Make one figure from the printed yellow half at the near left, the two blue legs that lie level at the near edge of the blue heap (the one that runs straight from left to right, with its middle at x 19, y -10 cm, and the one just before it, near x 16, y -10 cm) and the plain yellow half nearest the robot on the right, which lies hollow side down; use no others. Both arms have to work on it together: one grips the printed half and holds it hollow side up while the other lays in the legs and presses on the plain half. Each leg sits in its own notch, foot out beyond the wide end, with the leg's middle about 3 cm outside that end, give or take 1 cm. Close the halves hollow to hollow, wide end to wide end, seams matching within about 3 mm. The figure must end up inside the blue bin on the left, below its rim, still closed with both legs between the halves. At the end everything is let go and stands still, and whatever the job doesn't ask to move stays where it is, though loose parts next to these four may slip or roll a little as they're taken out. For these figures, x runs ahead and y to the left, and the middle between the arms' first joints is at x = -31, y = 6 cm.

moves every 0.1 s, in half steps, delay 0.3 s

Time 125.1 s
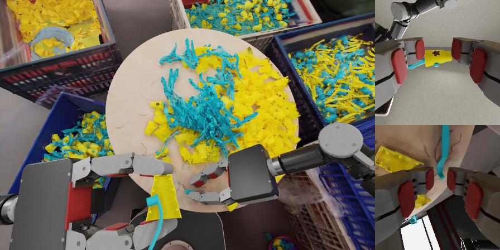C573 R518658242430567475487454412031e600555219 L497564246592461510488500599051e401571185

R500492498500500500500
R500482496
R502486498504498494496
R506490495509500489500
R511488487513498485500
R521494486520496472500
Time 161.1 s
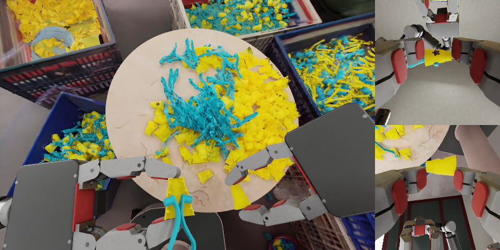C573 R534596243440573467531484406050e605546224 L501571245597479508492499600051e397574179

R475392512495512510500 L502502500
R471400510495510510500
R467406509495510508500
R447426506496508506500
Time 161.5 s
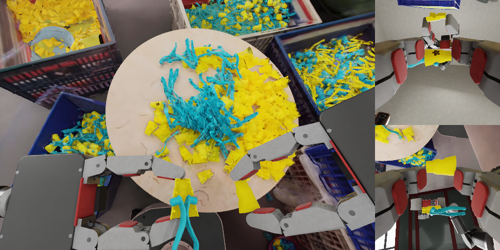C573 R529572246432567470524481405050e604536228 L502572244599483504496500600051e396571183

R430446502496506504500
R424468500
R424484498498502500500
R448492498
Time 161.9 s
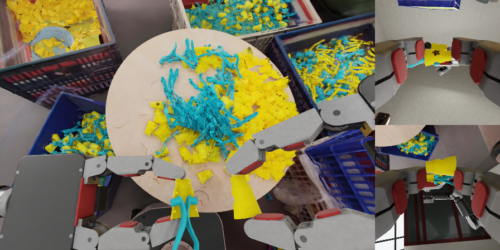C573 R518556247427562471519478404050e599528229 L503572244599483504496500600051e396571184

R470496498
R486498499
hold
hold
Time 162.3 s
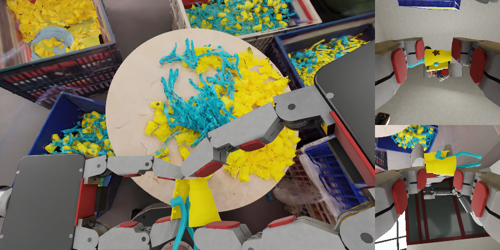C573 R506554247427562471518477404050e593524229 L503572244599483504496500600051e396571184

hold
R498506500496502502500
R496512500494504505500
R494518501493506509500
R494522501491508511500
